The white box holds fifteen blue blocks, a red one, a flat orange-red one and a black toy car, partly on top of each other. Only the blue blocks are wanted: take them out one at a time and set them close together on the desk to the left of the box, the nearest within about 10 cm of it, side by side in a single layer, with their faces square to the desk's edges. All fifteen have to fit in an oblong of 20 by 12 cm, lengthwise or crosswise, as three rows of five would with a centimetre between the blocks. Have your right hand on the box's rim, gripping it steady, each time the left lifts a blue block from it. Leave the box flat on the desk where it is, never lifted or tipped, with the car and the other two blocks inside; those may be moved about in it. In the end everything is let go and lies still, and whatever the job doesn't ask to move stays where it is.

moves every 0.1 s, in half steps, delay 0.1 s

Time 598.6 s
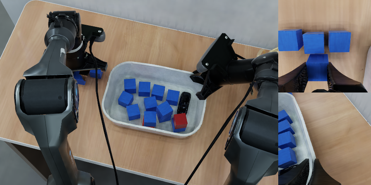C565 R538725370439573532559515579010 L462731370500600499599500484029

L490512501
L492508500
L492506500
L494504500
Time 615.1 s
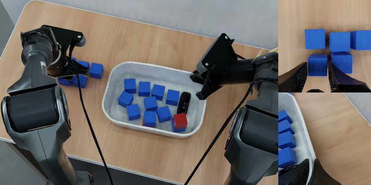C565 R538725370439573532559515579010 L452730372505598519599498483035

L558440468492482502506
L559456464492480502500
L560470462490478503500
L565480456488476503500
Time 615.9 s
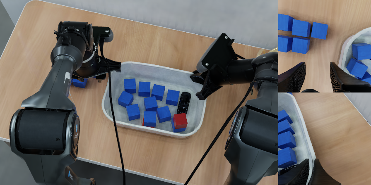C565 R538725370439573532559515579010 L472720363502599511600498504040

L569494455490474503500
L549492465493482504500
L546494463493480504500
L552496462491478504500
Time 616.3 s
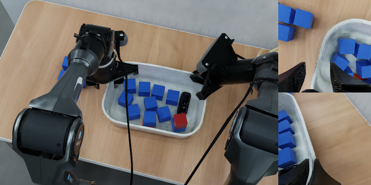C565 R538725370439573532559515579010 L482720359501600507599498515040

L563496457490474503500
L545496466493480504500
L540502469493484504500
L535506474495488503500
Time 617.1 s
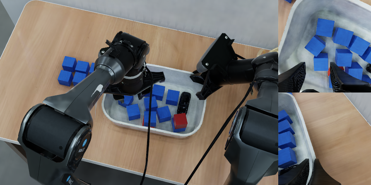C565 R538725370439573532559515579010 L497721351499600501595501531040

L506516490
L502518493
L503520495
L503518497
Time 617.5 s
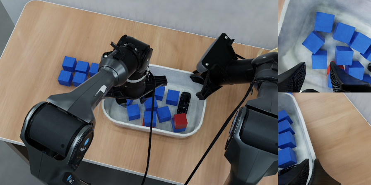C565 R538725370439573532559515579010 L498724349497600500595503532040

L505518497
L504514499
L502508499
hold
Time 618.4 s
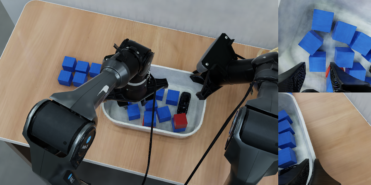C565 R538725370439573532559515579010 L499726349497600500595503532040

hold
hold
L498508499498502501505
L494514500498504501505
L496528501
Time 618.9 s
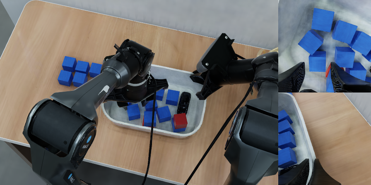C565 R538725370439573532559515579010 L499727348497600499595503532044

L497540503
L497540503
L497534505
L497518505
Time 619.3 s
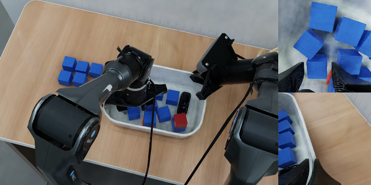C565 R538725370439573532559515579010 L498733348497600498595504531045

L499508504
L499502504502502499460
L497500503502502499460
L497500503502502499470
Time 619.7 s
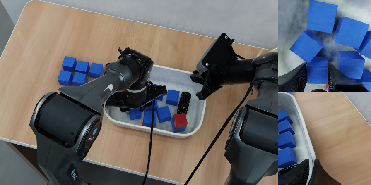C565 R538725370439573532559515579010 L499735348497600499595503531030

L497500503500502500472
L497500503500502500472
L497500503500502500472
L497476503
L497454503501502498490
L499424504505502497490
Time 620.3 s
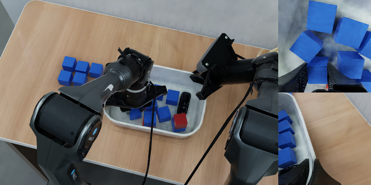C565 R538725370439573532559515579010 L499734348497600499595503531029

L497398505509500496490
L485400514509506496490
L473410522509512496490
L453434535510522497490
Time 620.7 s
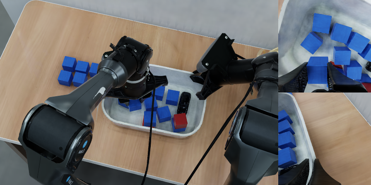C565 R538725370439573532559515579010 L498721350499600502596500529029

L441450544510528499490
L443462544510526499490
L440474547509528502490
L436482550505528503490
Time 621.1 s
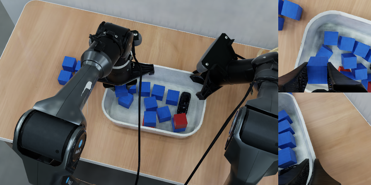C565 R538725370439573532559515579010 L489715356501600506598498517029

L436488550503528505490
L436506550497530505490
L436522548493532506490
L447522536493526506490
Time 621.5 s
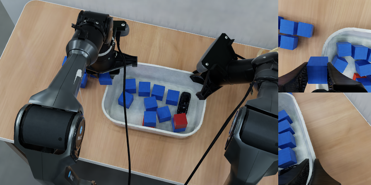C565 R538725370439573532559515579010 L480715364501600507600499503029

L462534528493524504490
L473540522495522503490
L476544521496520501490
L482534519498516501490
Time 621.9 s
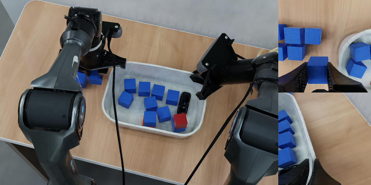C565 R538725370439573532559515579010 L474722367500600501600500490029

L487530512498510501490
L491526506501506502490
L495524503501504502490
L495520503
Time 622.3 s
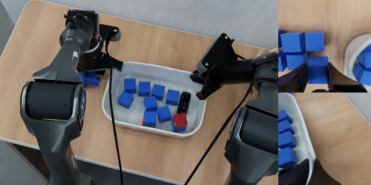C565 R538725370439573532559515579010 L472728369500600499599500485029

L497518503
L497516503500504500490
L497516503
L495514503
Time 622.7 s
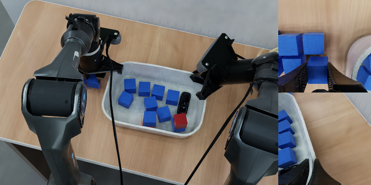C565 R538725370439573532559515579010 L472731369499600499599500484029

L495508503
L497504503
hold
L496498501
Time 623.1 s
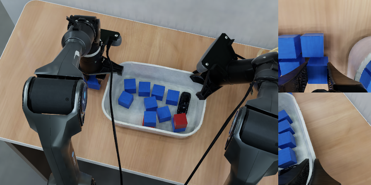C565 R538725370439573532559515579010 L472733369499600498599500484029

L496498501
L496498501
L496498501
L496498501
L496498501
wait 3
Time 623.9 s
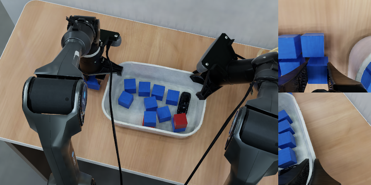C565 R538725370439573532559515579010 L472733369499600498599500483029

hold
L496502507
L491506513
L492508510
L496508509
L500504508500500500514
L500502506500500500505
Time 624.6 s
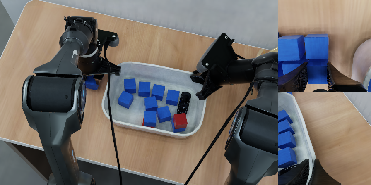C565 R538725370439573532559515579010 L470734369500600498599500484030

L500500506
L500500506
L502498506
L502498506
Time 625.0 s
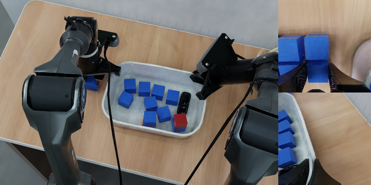C565 R538725370439573532559515579010 L470735369500600498599500483034

L502498506
L500476506502500501500
L500454506504500501500
L506426500506504500500
L514406492506506500500
L535412476506512500508
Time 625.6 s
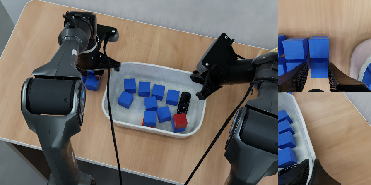C565 R538725370439573532559515579010 L470728371499600501599501483034

L555430463504516501508
L551456464502514501505
L556476461500512500500
L562492453496512501500
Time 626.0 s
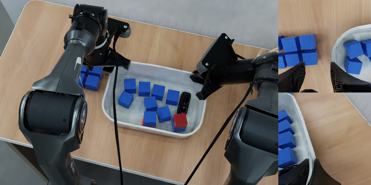C565 R538725370439573532559515579010 L478718368500600505597502474042

L571498447494514502500
L551498458496510501500
L540508463493508504500
L535516466491506504500
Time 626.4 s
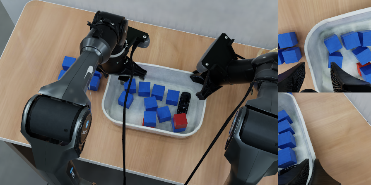C565 R538725370439573532559515579010 L488718362499600504594502466042

L535520468491506504500
L528520472488506503500
L517524479487504505500
L510526483487502505500
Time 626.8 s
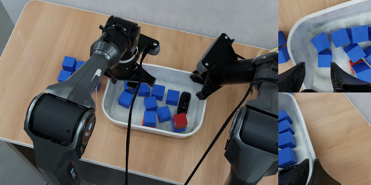C565 R538725370439573532559515579010 L493720358498600501592502462042

L507524486487500505500
L505520486489500505500
L505518488489500505500
L505518488491500504500
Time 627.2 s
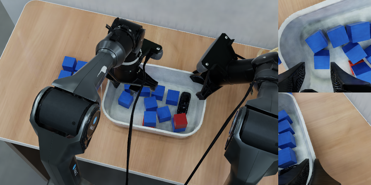C565 R538725370439573532559515579010 L493724357496600496592502461042

L506516490490500503500
L504510493492498502500
L504504493
L503500495
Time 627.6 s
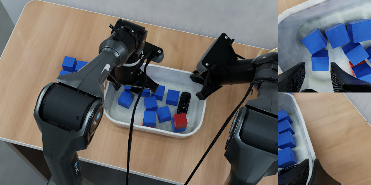C565 R538725370439573532559515579010 L494727356494600493592502460042

L503498495
L502498493
L502498493
L502498493
L502500493
L502498493
L503498495
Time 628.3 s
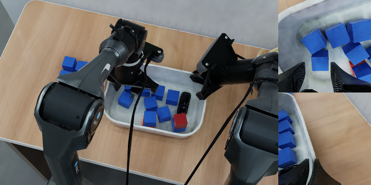C565 R538725370439573532559515579010 L494727356494600492592502460042

L503500497
L503500497
L503500497
L503500497
L503500497
L503500497
L503498497
hold
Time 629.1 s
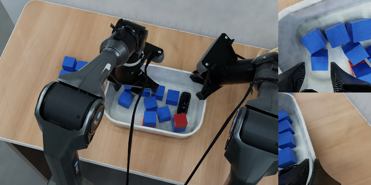C565 R538725370439573532559515579010 L494727356494599491592502460042

hold
hold
hold
L499510496505500497500
L498520494513498493500
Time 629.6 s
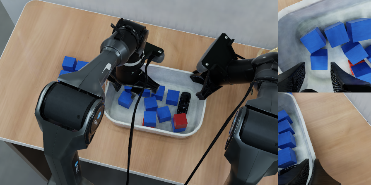C565 R538725370439573532559515579010 L494727356494599491592502460042

L499534496516498492500
L501540502518498489500
L502534506514498492500
L502526506509498494500
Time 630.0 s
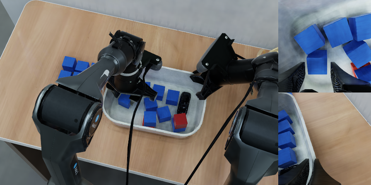C565 R538725370439573532559515579010 L493732354496600495592502461042

L502512506507500496500
L502506506505500497500
L499504504503500497460
L499502502503498497460
